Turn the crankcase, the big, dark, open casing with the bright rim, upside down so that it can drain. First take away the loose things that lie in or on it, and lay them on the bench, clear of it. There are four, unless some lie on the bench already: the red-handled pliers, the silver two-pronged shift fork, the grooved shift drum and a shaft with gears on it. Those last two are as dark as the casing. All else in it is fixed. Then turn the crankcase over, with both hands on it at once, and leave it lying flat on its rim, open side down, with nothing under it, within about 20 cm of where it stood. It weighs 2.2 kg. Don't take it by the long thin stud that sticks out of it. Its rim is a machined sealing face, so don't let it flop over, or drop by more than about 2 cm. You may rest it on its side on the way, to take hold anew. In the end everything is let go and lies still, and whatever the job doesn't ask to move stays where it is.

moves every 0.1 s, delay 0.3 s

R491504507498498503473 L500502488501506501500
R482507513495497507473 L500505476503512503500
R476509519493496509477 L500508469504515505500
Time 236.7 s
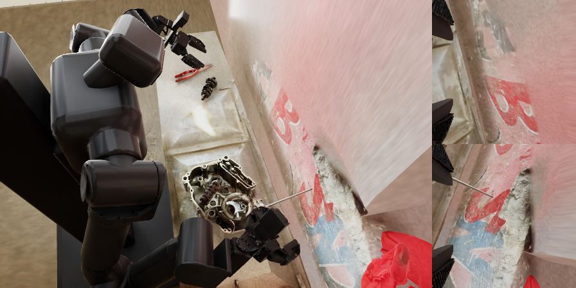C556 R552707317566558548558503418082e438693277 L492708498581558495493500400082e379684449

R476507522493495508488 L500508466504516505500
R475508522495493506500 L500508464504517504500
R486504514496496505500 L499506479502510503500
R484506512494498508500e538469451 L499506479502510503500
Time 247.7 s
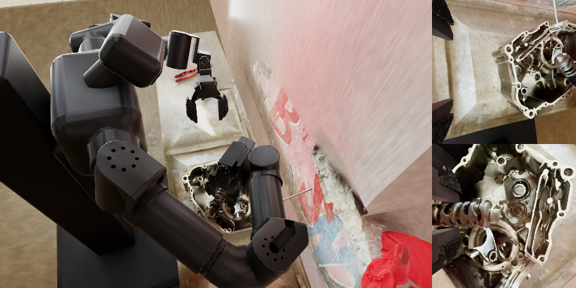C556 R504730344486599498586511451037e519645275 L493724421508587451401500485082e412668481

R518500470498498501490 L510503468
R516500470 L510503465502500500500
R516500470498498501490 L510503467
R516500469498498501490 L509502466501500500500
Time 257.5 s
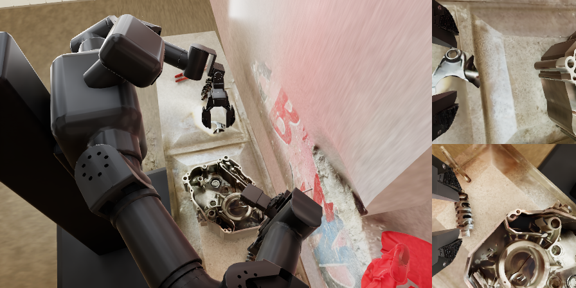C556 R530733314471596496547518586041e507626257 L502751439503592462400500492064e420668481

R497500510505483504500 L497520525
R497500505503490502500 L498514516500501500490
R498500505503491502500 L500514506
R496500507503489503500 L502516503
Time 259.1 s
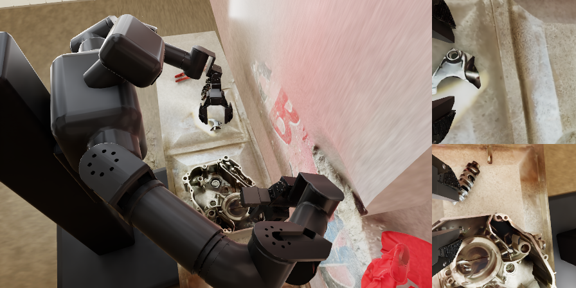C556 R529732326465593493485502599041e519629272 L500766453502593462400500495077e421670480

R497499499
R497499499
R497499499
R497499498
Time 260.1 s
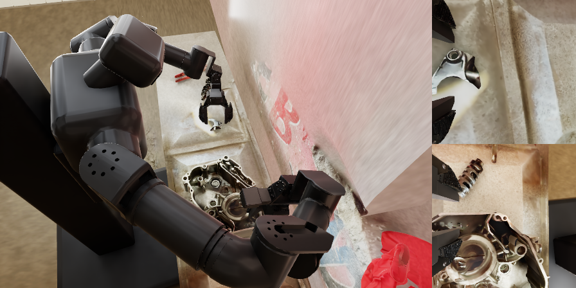C556 R528732327464593493480500598041e521629274 L500766453502593462400500495077e421670480

L500472499
L503467492498500499460
L504470483496499499460
L504482474494499499465
L503492469493499499480
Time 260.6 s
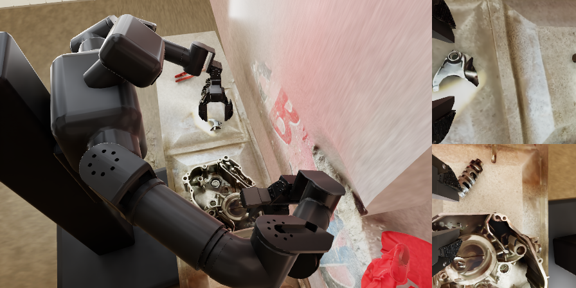C556 R528732327464593493479500598041e521629274 L500757452502592461400500495073e419668481

L503497466492498500493
L504496466492498500500
L505496467492498499500
L505496466492499499500
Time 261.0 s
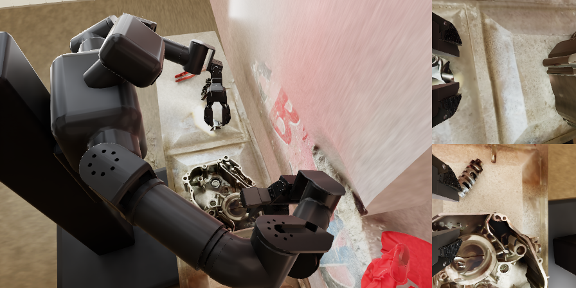C556 R528732327464593493479500598041e521629274 L502752440504588452400500493038e419668481

L504497466492499499500e500516489
L504496466491498499500e499516488
L503497466491498500500
L504497467492498500500
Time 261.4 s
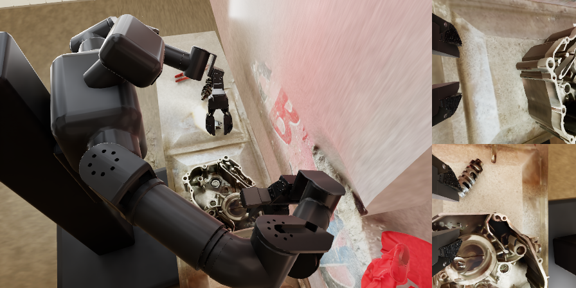C556 R528732327464593493479500598041e521629274 L504750426506582443400501491037e420672478

L504497469493498499500
L503497474494499499500
L502498479495499500500
L502499488497499500500
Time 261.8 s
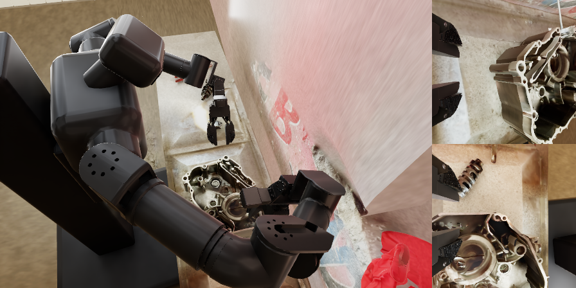C556 R528732327464593493479500598041e521629274 L506749413509574434401501488037e420677474

L501499490498500500500
L501499489497499500500
L501500489
L500501491498500500500
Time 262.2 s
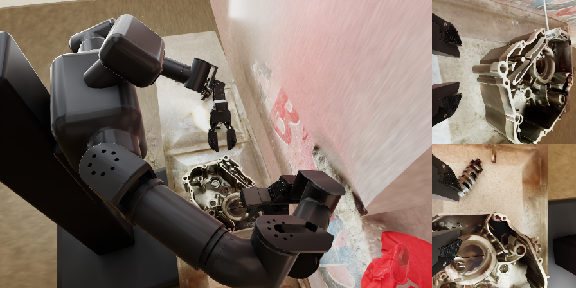C556 R528732327464593493479500598041e521629274 L507748407509571430401501487037e421680472

L500500493
L500500494498499500500
L500500493
L500500493
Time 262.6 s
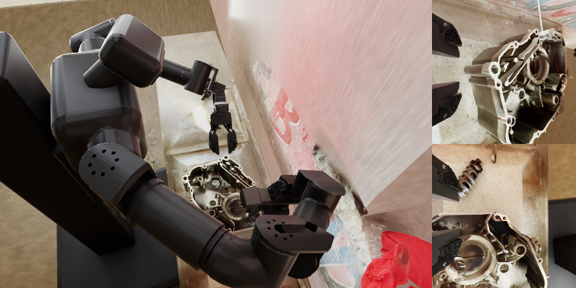C556 R528732327464593493479500598041e521629274 L508748404510569428401501487037e421681471

L500499494499500500500
L500500496
hold
hold
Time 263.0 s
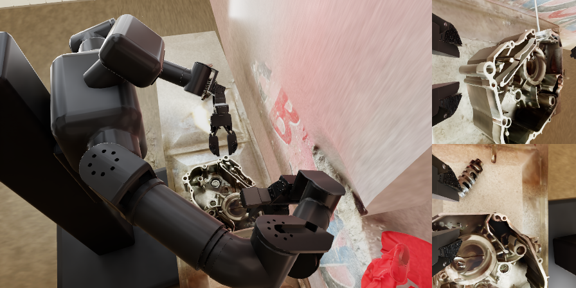C556 R528732327464593493479500598041e521629274 L508747401511568427401501486037e421682470

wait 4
R496511499499501501500 L501505493
R491521497499502501500 L502509487499501501500
R489526494 L501509486
R489522495 L502506491
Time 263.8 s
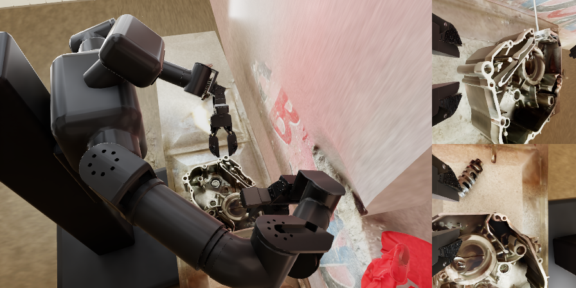C556 R528733327464593493480500598041e521630275 L508748400511567427401501486037e422683469

R491517497 L502504493
R494510498 L502503497
R496509499 L502502498
R497510499 L502502498
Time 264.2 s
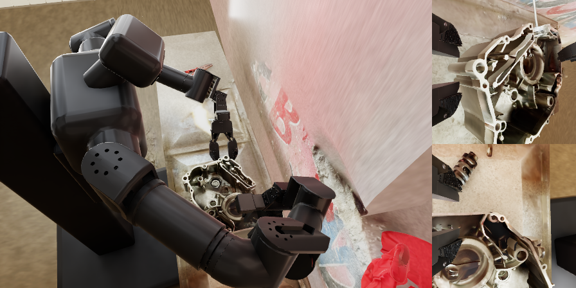C556 R524742326463593493481500598041e521633275 L509751395509566426401499487037e423685467

R496510498 L502501497
R497508498 L501502498
R497507498 L502501499
R497507498 L501501499
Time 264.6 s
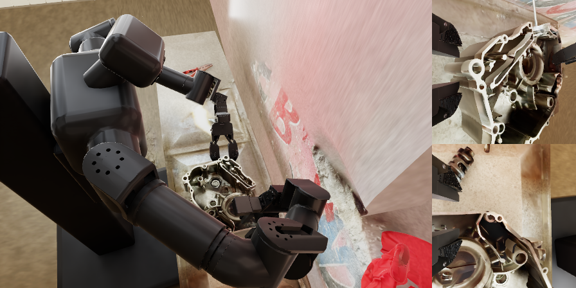C556 R523745326463593493481500598041e521634275 L509752394509566426401499487037e424685466

R497507498 L501501499
R498507499 L501502498
R499505499 L501501499
R499503499500501500460e498505497 L501500499500500500464
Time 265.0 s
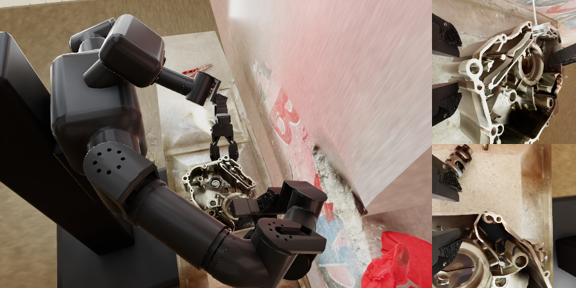C556 R522747325463593493481500598041e521635275 L509752393509566426401499487037e424686465

R500502499500501500460e498505497 L501500499500500500464
R500501498499501500469 L501499499500500499473
R500501500500500500482 L500499499500501500480
R500501500500500500482 L500499499500501500480
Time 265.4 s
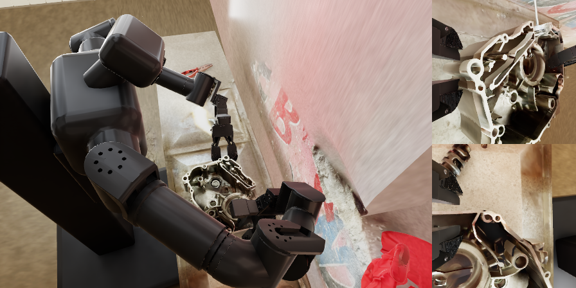C556 R521748325463593493482500598018e520636275 L509753393510567426401499486021e424686465

R500501500500500500482 L500499499500500500480
hold
hold
hold
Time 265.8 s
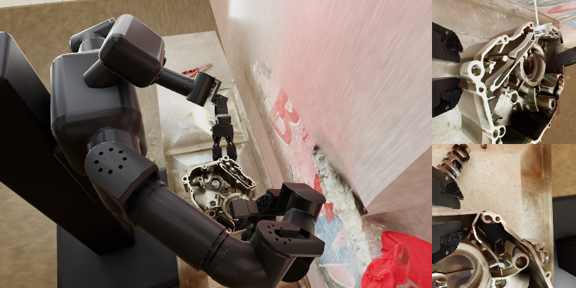C556 R521749325463593493482500598018e520637275 L509753393509567426401499487021e425686465

hold
R498496500500500499490 L499493499500501499490
R496491500501500498490 L498486499501501498490
R492485500505502496490 L499474500504502495490
R491482500508503493490 L501465501507504492490
R491485503510504489490 L503461503509505488490
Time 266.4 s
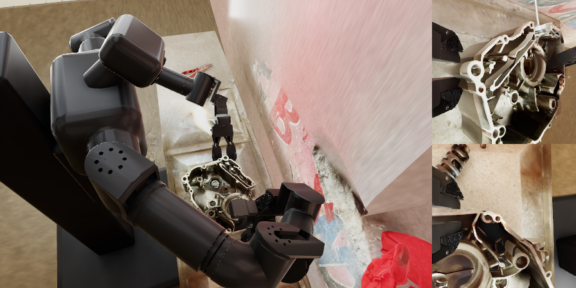C556 R520748325464593494482500598018e518636271 L508752393509568427401500487021e424685466

R491488506512505487490 L505460505511506486490
R491490507512505487490 L506460504512507485490
R493491507512505487490 L507461503512507485490
R494492508512505486490 L507463503511506485490
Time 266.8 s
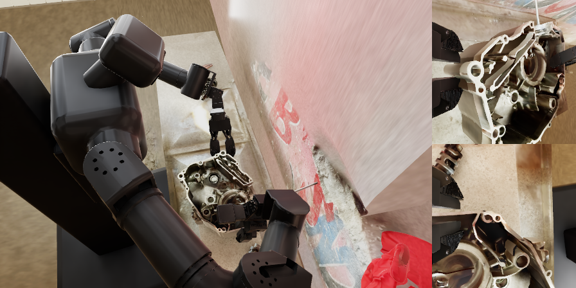C556 R516743325477597509488488598018e507633258 L508739394515576436401514494021e422680471

R493493508511506487490 L505465502510506485490
R494495510511506487490 L504467501510507485490
R496496511511506486490 L505468501511507484490
R497497511510506486490 L504470500510507484490e498494505
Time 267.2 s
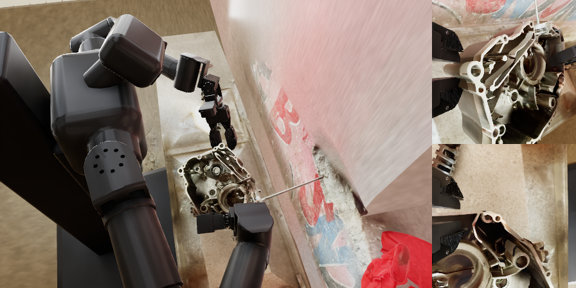C556 R515741328498596527491473596018e491633245 L510726396525582448406533506022e423676476

R497498511510506487490 L502471500509507484490e496494505
R498500511510506486490 L501474499509506483490
R499501511510506486490 L500475498509507483490
R499502511510506486490 L499478498508507483490
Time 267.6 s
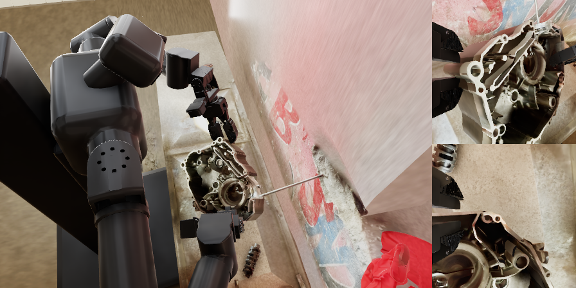C556 R514740332521589540491461591018e481634240 L511716397538582458416550521022e422672478

R500502512509506486490 L499479499508507483490
R501504512509506486490 L498482498508507483490
R501505511509506485490 L496484498508507482490
R501506511508506484490e522551529 L493487497507507482490
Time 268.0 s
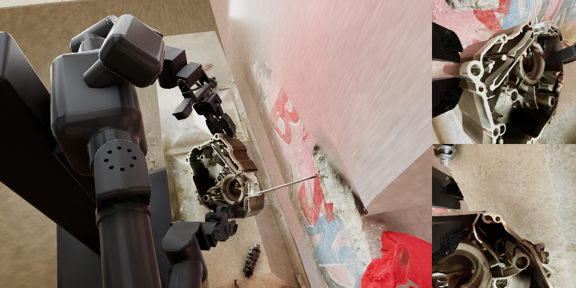C556 R515741337543576549489450586018e484639242 L511709399553578466431563536021e418668481

R500507511508506484490e507557528 L491490497506507483490
R502508511508506484490 L491492497506507483490
R505507511508506483490 L491492498506507482490
R506506511507506483490 L490495498505507481490
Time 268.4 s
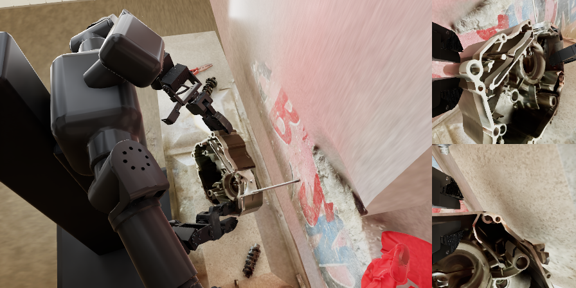C556 R515744341563558552484444581018e493657254 L508706399567567469450572549021e411663484

R507506510506505484490e470542519 L490498498504506483490
R507503506504503489490e473524507 L493499499503504490490
R507501503503502492490 L496499497501502494490
R508500502503502494490 L498499497501501494490
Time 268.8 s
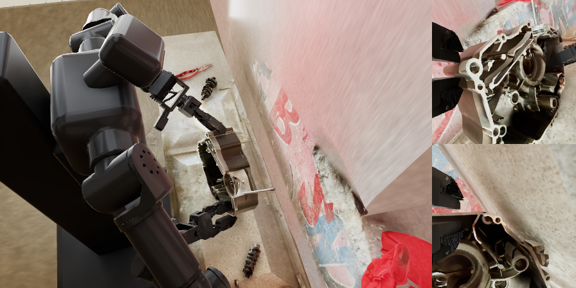C556 R516748346577538552477441578018e489676264 L505706400579552469473576559021e403658485

R508500502503502495490 L499499497500501494490
R507499502503501495490e485506499 L499499497500501495490
R506501501502501497490e484504495 L499501497500501497490
R504502499 L500503497
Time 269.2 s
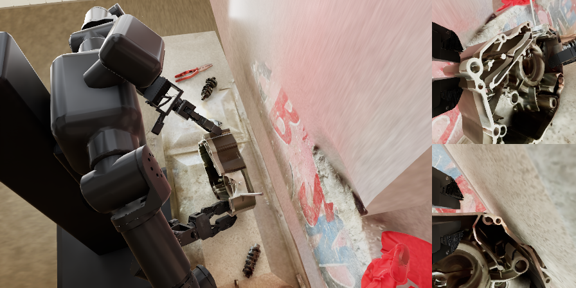C556 R516750346580531551474441576018e482683266 L503708400582548469479576561021e401657485

R504503500 L500506499
R503503500 L499506499
R501503500e491500496 L498506499e495503497
R500502500e491499495 L497506499e495503498
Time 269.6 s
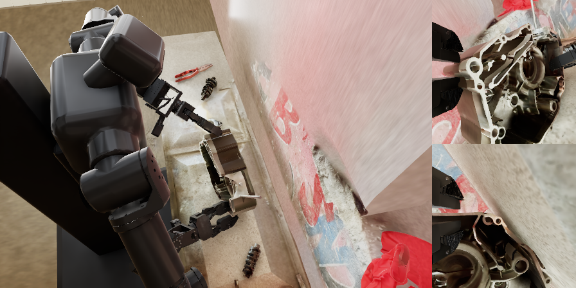C556 R518751347581527551473440575018e478684266 L504708399583545468482577561021e400658484

R500502500 L497506500
R500502500 L497506499
R500502500 L497505499
R500502500 L497505499
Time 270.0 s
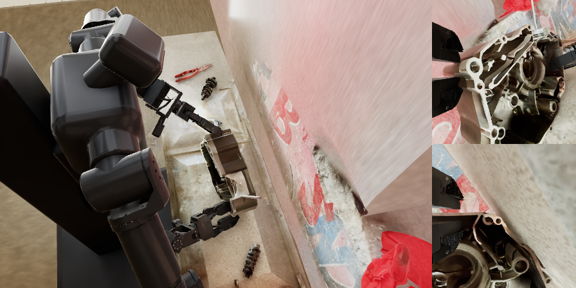C556 R518751347582527551473440575018e476684265 L504708399584544468483577561021e400657485

R500502500 L497506499
R500502500 L497505499
R500502500 L497505499499506507514
R500502500 L497505499497512513510
R500502500 L498504500498515514508
R500502500e491499495 L498504501498515514500
R500502500e489499494 L498503502498514514500
R499502500 L499503502498514514500
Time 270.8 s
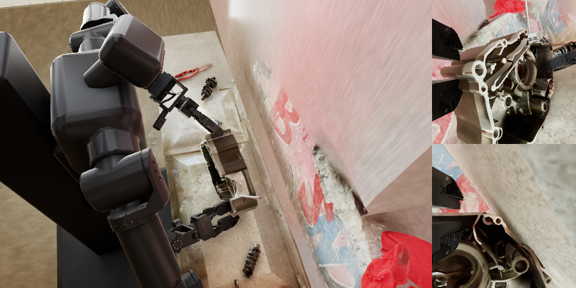C556 R518751347582527551473440575018e475684265 L504707399573552455481578560029e402651488

R499502500 L500502502498514514500
R499502500 L501500502498514513500
R499502500 L502500502497514512500
R499502500e491499496 L504500501496513512500
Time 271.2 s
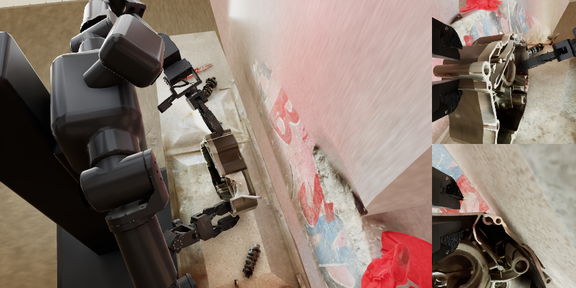C556 R518751347582527551473440575018e473684264 L503708398549563440478576561029e409648490

R499502500e490499495 L505500502496513511500
R500502500 L505500501496514511500
R500502500 L505500501496514511500
R500502500 L505501500496513511500
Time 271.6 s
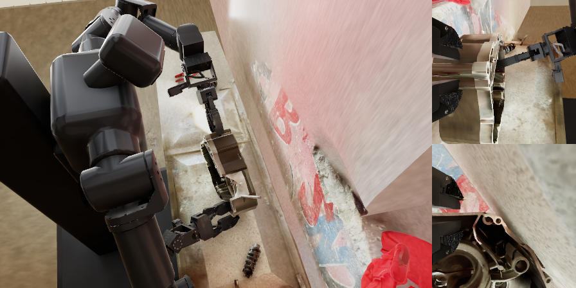C556 R518751347582527551473440575018e472684263 L502708398523566428478575562030e422655487

R500502500 L504501500496513512470
R499502500 L504502500496513512470
R499502500499499500519e493499497 L504502499498507507478e529505485
R499502500499499500519e493499497 L503503500500502502480
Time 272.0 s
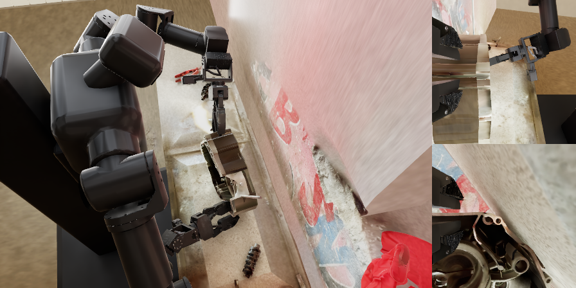C556 R518751347582527551473440575018e471684262 L502708398496562422478576562023e438660482

R500501500500500500516 L501504500501500501480
R501500499500501500507 L501504501501499501480
L501504501
L501504501
